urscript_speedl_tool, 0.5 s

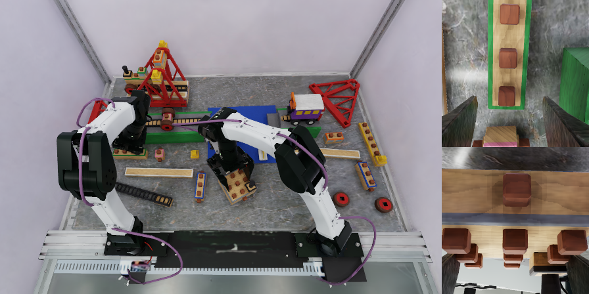R 29 781 303, 9 96 -28, 87 6 49, 77. L -339 781 444, -50 87 1, -2 -2 100, 47. Camera 850, -3 87 49, 100 3 0

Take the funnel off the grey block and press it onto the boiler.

speedl(in_tool([-0.008, -0.004, -0.011, -0.14, 0.08, -0.69]), a=5) # right
rq_move(67) # right
speedl(in_tool([0.000, 0.000, 0.000, 0.00, 0.00, 0.00]), a=5) # left
rq_move(116) # left
